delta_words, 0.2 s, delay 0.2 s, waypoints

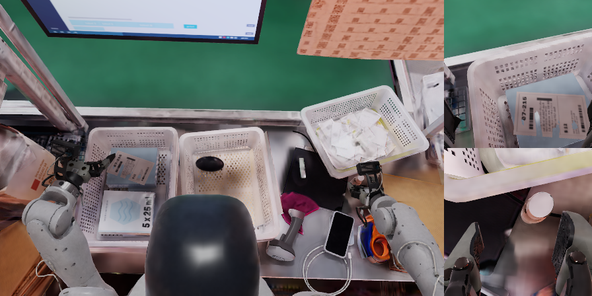R 495 1147 382, -6 72 69, 99 -2 11, 67. L -379 953 428, 26 26 93, 96 0 -27, 121. Camera 1259, 1 91 41, 100 -1 0

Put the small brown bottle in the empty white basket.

R right 17 down 43 away 14 cw 1 open 1
